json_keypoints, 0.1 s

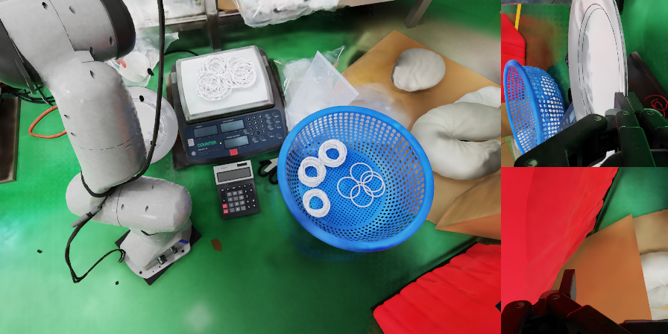R 348 -361 399, 48 -2 -88, -1 100 -3, 89. L 118 651 246, 6 -82 -57, -5 57 -82, 4. Camera 55 3 963, 26 27 -93, 71 -71 0
{"right": {"points": [291.1, -358.7, 504.4, 348.8, -415.6, 400.5, 347.6, -306.8, 397.3]}, "left": {"points": [111.1, 749.3, 314.7, 117.6, 657.5, 236.8, 118.9, 644.2, 256.1]}}

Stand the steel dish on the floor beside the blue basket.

{"left": {"points": [196.8, 699.6, 334.4, 190.4, 607.1, 257.6, 189.6, 595.5, 274.2]}}
